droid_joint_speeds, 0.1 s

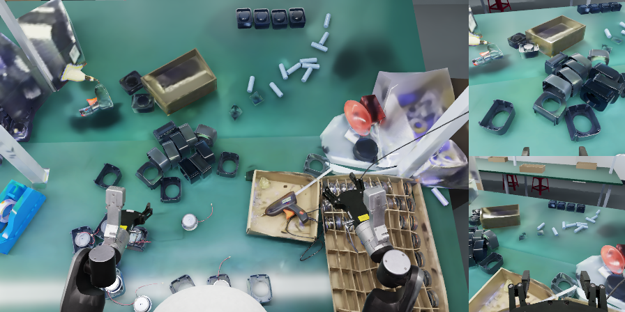R joints -6 18 33 -125 10 47 41, 464 -329 272, 93 27 -25, 29 -96 2, 69. L joints 5 25 4 -124 -40 60 19, 457 233 131, 79 -11 -60, -14 -99 0, 69. Camera 76 -25 1269, 43 -3 -90, -3 -100 2

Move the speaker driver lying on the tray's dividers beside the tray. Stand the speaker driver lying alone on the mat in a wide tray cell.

[-0.08, 0.42, 0.19, 0.14, 0.06, 0.27, 0.38, 0.18, -0.06, 0.23, 0.09, 0.12, -0.02, -0.04, -0.33, 0.18]
